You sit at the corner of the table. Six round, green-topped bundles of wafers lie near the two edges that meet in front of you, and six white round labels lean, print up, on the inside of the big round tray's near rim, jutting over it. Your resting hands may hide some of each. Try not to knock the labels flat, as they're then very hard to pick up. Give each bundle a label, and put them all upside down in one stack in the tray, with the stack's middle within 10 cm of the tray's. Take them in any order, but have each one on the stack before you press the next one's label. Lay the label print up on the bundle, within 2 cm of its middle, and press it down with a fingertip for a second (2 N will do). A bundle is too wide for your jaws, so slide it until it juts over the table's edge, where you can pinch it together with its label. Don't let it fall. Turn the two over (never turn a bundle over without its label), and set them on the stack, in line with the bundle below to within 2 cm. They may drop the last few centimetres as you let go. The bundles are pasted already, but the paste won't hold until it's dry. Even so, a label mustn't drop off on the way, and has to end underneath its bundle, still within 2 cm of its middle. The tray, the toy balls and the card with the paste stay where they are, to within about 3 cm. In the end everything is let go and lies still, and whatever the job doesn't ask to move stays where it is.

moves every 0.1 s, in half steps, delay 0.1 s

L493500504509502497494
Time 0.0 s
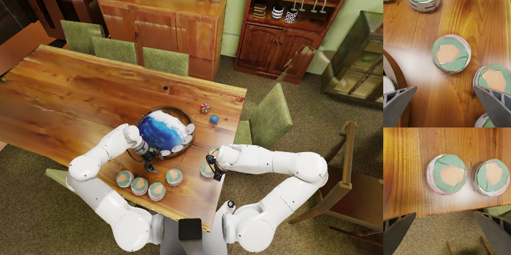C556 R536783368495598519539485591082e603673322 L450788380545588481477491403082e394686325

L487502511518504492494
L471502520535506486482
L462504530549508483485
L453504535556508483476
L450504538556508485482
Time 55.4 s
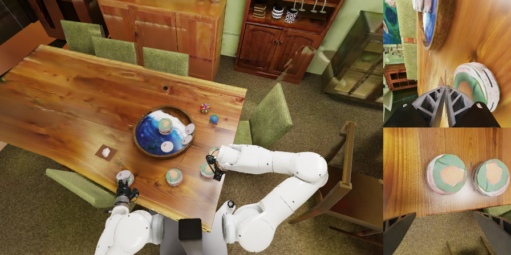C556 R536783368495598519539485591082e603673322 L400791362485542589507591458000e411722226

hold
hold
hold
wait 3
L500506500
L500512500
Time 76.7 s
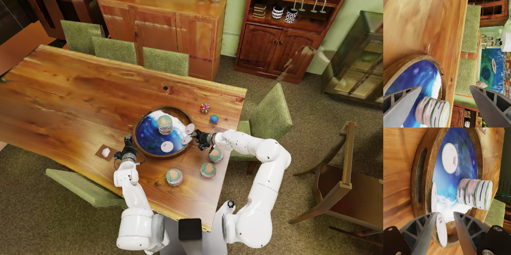C556 R498789427432560542447420529024e581690346 L403766410480539590492408538068e453771281

L391492442495476498500e464500489
L420494458497482497500e468500488
L445498470496488499500
L474498486
L492496496
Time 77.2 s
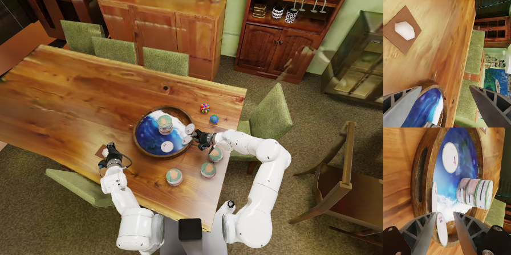C556 R498789427432560542447420529024e581690346 L386765400469543585485410540068e448771280

L500498500
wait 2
R500506500
R502514499
R500526500
R499534503
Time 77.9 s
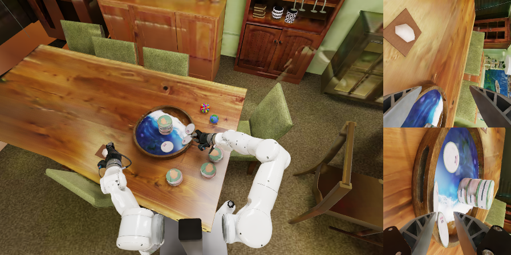C556 R498791428432560542447420530024e580692346 L386765400468543585485410540068e448771280

R494530506
R488524508
R484516510501500502492
R484512510501500502492
R490508508501500502493
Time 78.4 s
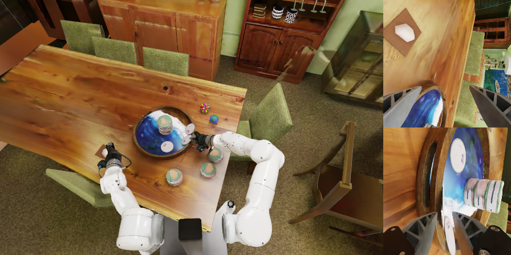C556 R496798429432560542447420529017e577696348 L386765400469543585485410540068e448771280

R491504505
R496500501500500500484
R497498499500500500485
hold
hold
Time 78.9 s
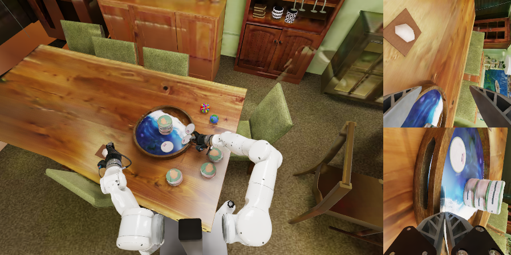C556 R495798430432560542447420529000e576697349 L386765400469543585485410540068e448771280

R496492501
R494484502
R503464497499502503500
R515450489495506504500
R543440471487516506500
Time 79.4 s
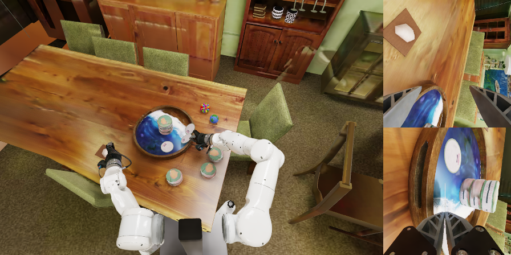C556 R496791429432560543449420532000e581693345 L386765400469543585485410540068e448771280

R562438453482524508500
R586458437484536508500
R594474423486544507500
R597502414492552501500
R595514419501558496500
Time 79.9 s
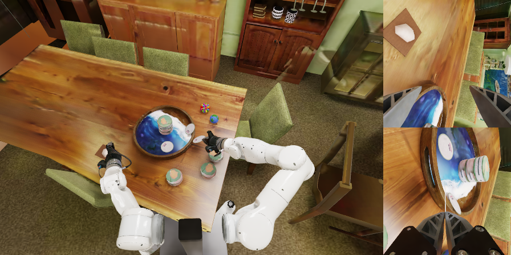C556 R521782417449562560470422555000e599684331 L386765400469543585485410540068e448771280

R580526420506560494500
R572530431511560490500
R543526447510544492500
R522518465507528496500
R508506487504512499500e494520513
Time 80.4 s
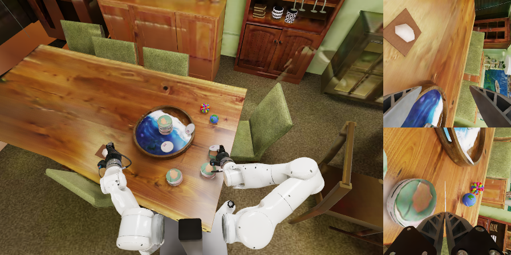C556 R539787403487558581491418557000e607691324 L386765400469543585485410540068e448771280

R498502494e494500508
hold
hold
hold
R498506501
R500512500
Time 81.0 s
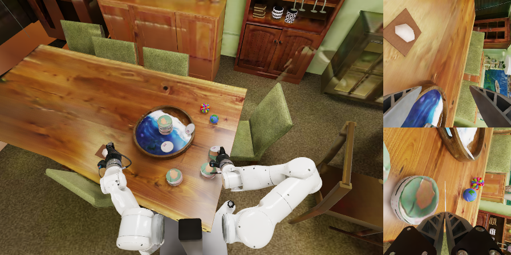C556 R538788402488558581492418557000e606693326 L386765400469543585485410540068e448771280

R504520501
R507522502
R504518501e487500517
R502512499e485494518
R501504502501500497515
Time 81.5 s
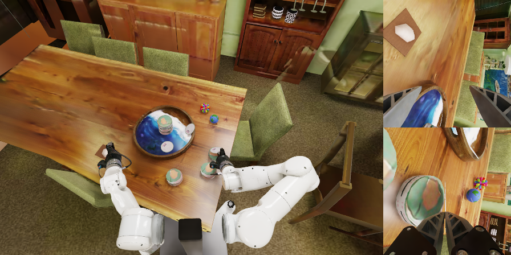C556 R539792402487558581492418557000e605694327 L386765400469543585485410540068e448771280

R503502503501502497515
R503502501500500500510
hold
hold
hold
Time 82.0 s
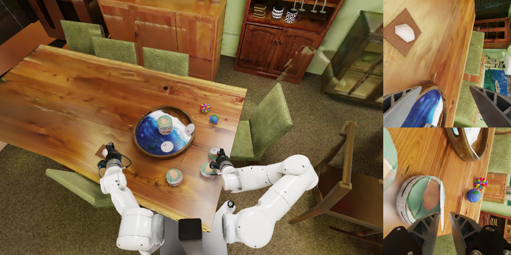C556 R539793402488558581492418557013e604694328 L386765400469543585485410540068e448771280

R502496493
R500492487
R499486479
R502480474
R499492485496504499500e493480504
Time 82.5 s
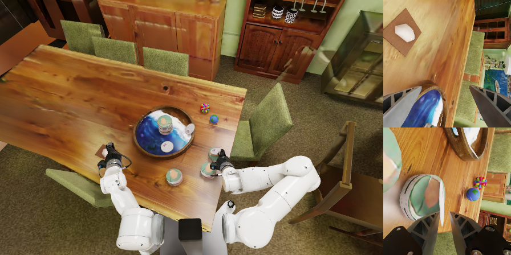C556 R540790399488558581492418557013e604693328 L386765400469543585485410540068e448771280

R494504500491506499500e478478522
R488522525485508499494
R487540542478512499494
R486544545481512500495
R490546537485512499500e446500546
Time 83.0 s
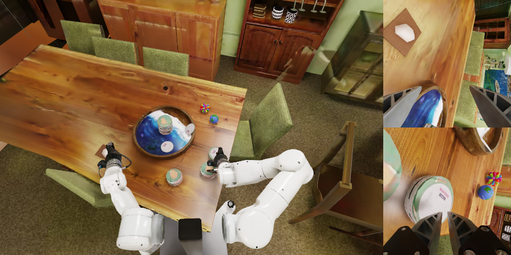C556 R538798404496570572497428570004e598691334 L386765400469543585485410540068e448771280

R494536521491508499495e455496534
R498522511
R502518499
R501514496
R499510496e486490509
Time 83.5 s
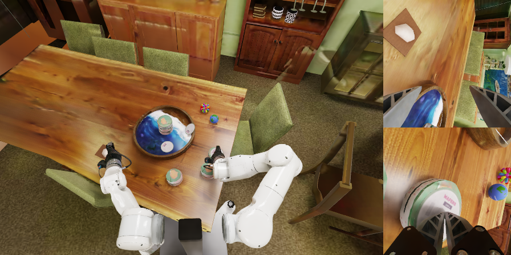C556 R537803407499572569499431572000e591691340 L386765400469543585485410540068e448771280

R501510496e482486510
R500510494
R502510493
R502510493
R501510491
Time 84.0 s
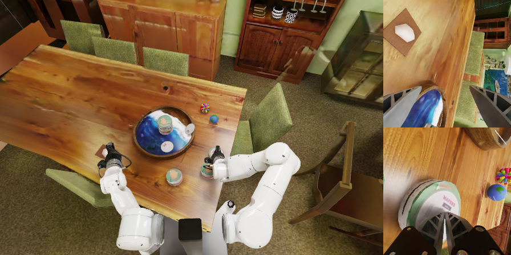C556 R537803408499571570499430571000e588689341 L386765400469543585485410540068e448771280

R501510491
R502510493
R502510493
R501510491
R501510491
R501510491
R501510491
R501510491
R501510491
R500502494494500500514
R498496494492502501506
R485490501475510508508
R472486510463514515506
R454482526450524521523
R452484540440536523518e426468530
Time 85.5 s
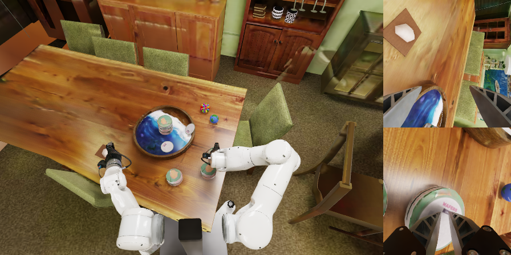C556 R532802408499588547514454588018e582685343 L386765400469543585485410540068e448771280

R453486541441540520519e406490541
R469488545446542514511
R485510530458534508507
R496524527473526503500
R508536510487514500500
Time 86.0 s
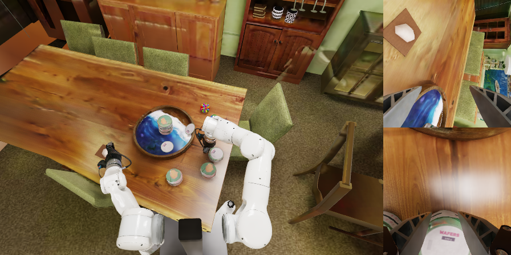C556 R524804413495600503545499589038e564686351 L386765400469543585485410540068e448771280

R511534507
R519522494e500498500
R527510487e509484497
R540498482
R547496476
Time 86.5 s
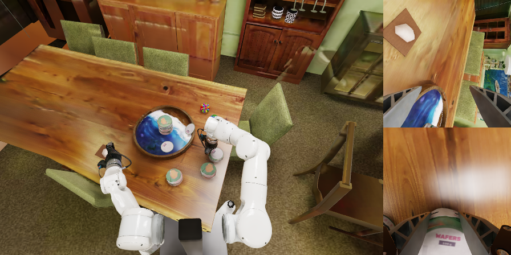C556 R529808412495600503547500588038e563688351 L386765400469543585485410540068e448771280

R552496472
R554496471
R550496472
R542498475
R528498484
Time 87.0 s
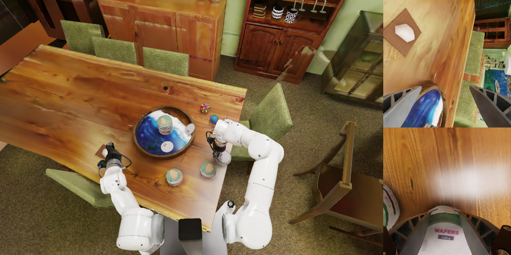C556 R540806406494600503547500588039e573684348 L386765400469543585485410540068e448771280

R520500489
R509500495
R502498499
R495486504e485486501
R489474506e482480502
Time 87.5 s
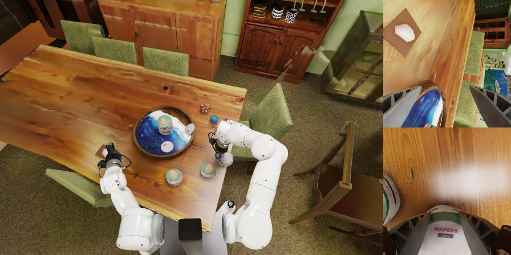C556 R542805404495600502547500588039e575682346 L386765400469543585485410540068e448771280

R492470509
R498474505
R502486499504508507505
R506494494510516516505
R518496483517534530507
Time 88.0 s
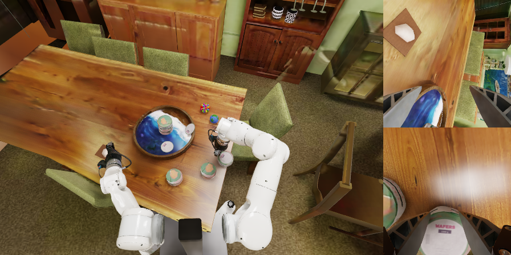C556 R542800405490599507553499585043e581680341 L386765400469543585485410540068e448771280

R518492479524546545505
R525492468523550554507
R522490465518550559505
R528490465513550563507
R531488466509548564505
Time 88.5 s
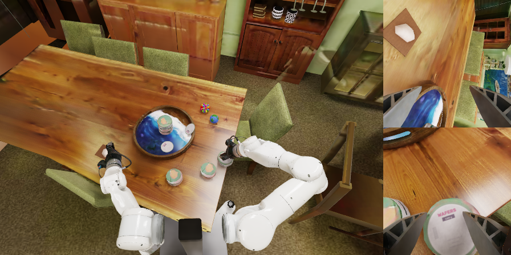C556 R549797401455581538582520554053e610688317 L386765400469543585485410540068e448771280

R534490463504544568508
R536490464501540571506
R546496467495538572508
R550502468489534572505
R549518471482530572505
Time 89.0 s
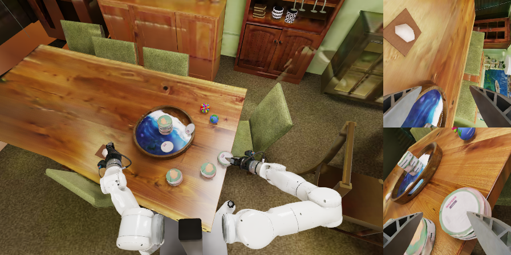C556 R557793392431541559564573524064e618703301 L386765400469543585485410540068e448771280

R547534471480526570500
R538556476476518567500
R530574481473512564500
R518568490479508545500
R513556494484504529500
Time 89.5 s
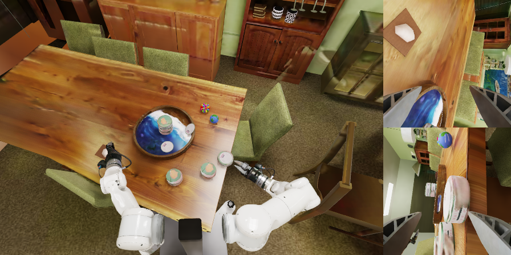C556 R565806387426509566509600496067e610721315 L386765400469543585485410540068e448771280

R506526500494500513500
R503510501e501514489
Re506502487
hold
hold
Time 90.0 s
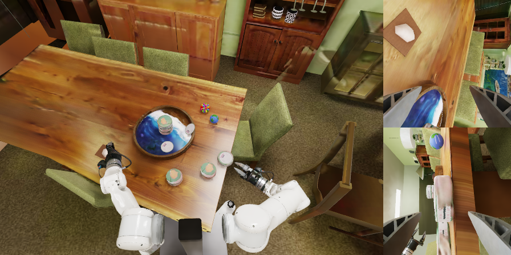C556 R565808388425507566506600495067e606729316 L386765400469543585485410540068e448771280

hold
hold
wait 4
R495500504
R489500510
R475500521500500500495
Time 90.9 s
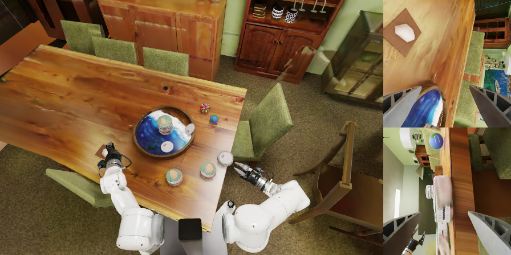C556 R564809389425508566507600495066e606729316 L386765400469543585485410540068e448771280

R465498529501502502495e499502498
R467496526501500502488e501504496
R474496522499500503491
R482498515498500501491
R484498510500500500495
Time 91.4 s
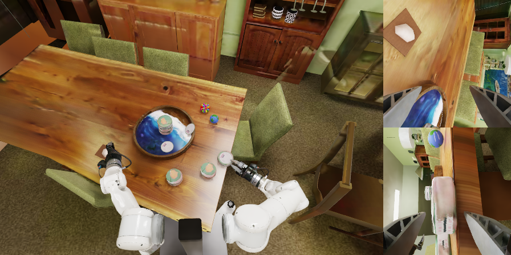C556 R558809394425508566506600494053e606729316 L386765400469543585485410540068e448771280

R494498506501500502460
R497500503501500502460
R498498501500500500463
R496498501500500500466
R498498501500500500466
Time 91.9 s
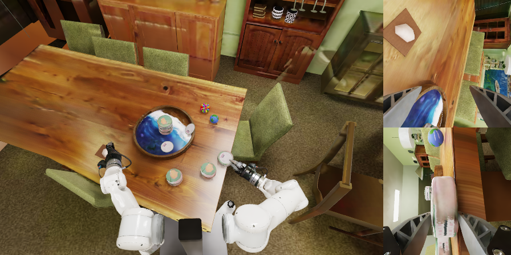C556 R558809394425508566506600495035e605729316 L386765400469543585485410540068e448771280

R498498501501500502466
R498490501
R498482501
R487464506506500494490e523472481
R479454512513498487490e528462478
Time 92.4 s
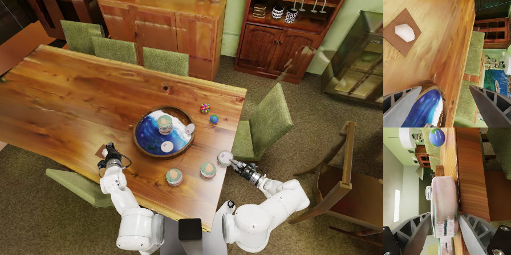C556 R557806394425510566509599496035e607726316 L386765400469543585485410540068e448771280

R453438531532498476490
R432436542546496461490
R413434549554492454490
R408434553559492450490
R402438553558490448490
